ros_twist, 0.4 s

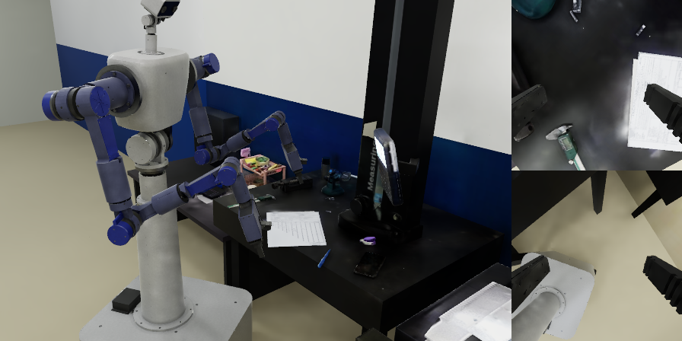R 469 -201 121, 28 11 -95, 35 -94 0, 82. L 434 412 129, 29 14 -95, 43 -90 0, 82. Base. Camera 885 -1420 845, -31 89 -34, 94 33 0

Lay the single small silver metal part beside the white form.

right_twist: {linear: {x: 0.000, y: 0.000, z: 0.000}, angular: {x: 0.00, y: 0.00, z: 0.00}}
right_gripper: {position: 0.082}
left_twist: {linear: {x: 0.000, y: 0.000, z: 0.000}, angular: {x: 0.00, y: 0.00, z: 0.00}}
left_gripper: {position: 0.082}
cmd_vel: {linear: {x: 0.048, y: -0.014}, angular: {z: 0.004}}
